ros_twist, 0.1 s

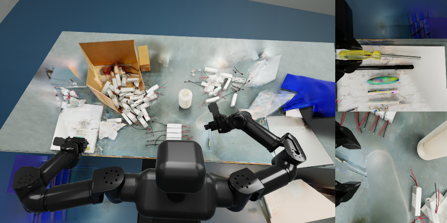R 383 -239 111, 24 10 -97, 39 -92 0, 69. L 201 594 51, 1 21 -98, 100 -4 1, 21. Camera 37 37 1213, 36 1 -93, 5 -100 1

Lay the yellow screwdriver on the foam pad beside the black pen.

right_twist: {linear: {x: 0.000, y: 0.000, z: 0.000}, angular: {x: 0.00, y: 0.00, z: 0.00}}
right_gripper: {position: 0.070}
left_twist: {linear: {x: -0.002, y: 0.005, z: -0.032}, angular: {x: 0.00, y: 0.00, z: 0.00}}
left_gripper: {position: 0.000}
